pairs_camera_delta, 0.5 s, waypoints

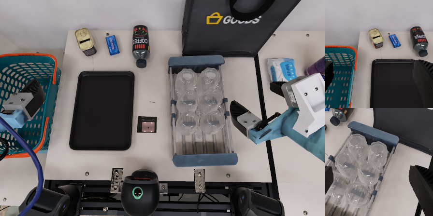R 214 -25 438, -30 -49 82, 90 -42 8, 93. L -301 -41 373, 2 -65 76, 100 1 -2, 93. Camera 832, -1 -28 -96

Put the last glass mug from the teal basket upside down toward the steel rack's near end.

R: position x=+0 y=+3 z=+5 rotation rx=-1.7 ry=-0.3 rz=-0.3 grip=+1 | L: position x=+0 y=-1 z=+1 rotation rx=-0.2 ry=-0.1 rz=+0.0 grip=+1
